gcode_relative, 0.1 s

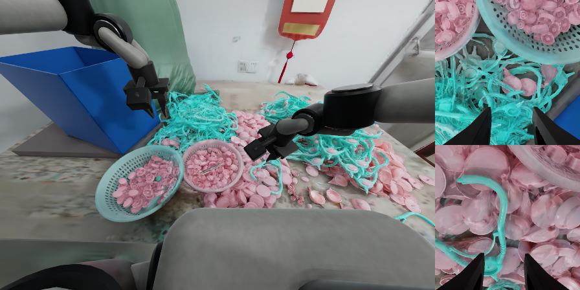R 342 -105 120, 16 9 -98, 84 51 18, 32. L 408 237 232, 0 -1 -100, -18 98 -1, 33. Base. Camera 63 59 453, 70 -1 -72, 0 -100 1

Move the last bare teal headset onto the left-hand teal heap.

T1 G91 G1 X0.6 Y0.9 Z-16.4 A0.0 B0.8 C-0.6 S33.7
T2 G91 G1 X0.0 Y0.0 Z0.0 A0.0 B0.0 C0.0 S33.9
